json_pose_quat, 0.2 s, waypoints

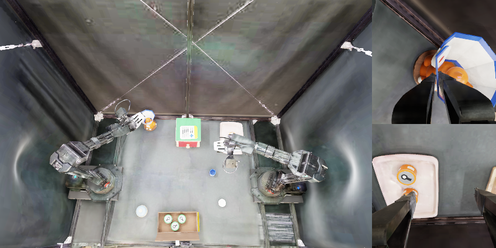R 162 -207 169, 11 0 -99, -1 100 0, 64. L 352 292 114, 60 -9 -79, 53 -70 48, 1. Camera -212 17 1258, 43 -1 -90, 1 -100 1
{"right": {"position": [0.162, -0.207, 0.169], "rotation": [0.057, -0.005, 0.998, -0.002], "gripper": 0.064}, "left": {"position": [0.352, 0.292, 0.114], "rotation": [0.161, 0.879, 0.352, 0.277], "gripper": 0.001}}

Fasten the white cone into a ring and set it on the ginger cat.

{"right": {"rotation": [0.055, -0.009, 0.998, -0.005]}, "left": {"position": [0.345, 0.291, 0.108], "rotation": [0.155, 0.882, 0.351, 0.273], "gripper": 0.000}}
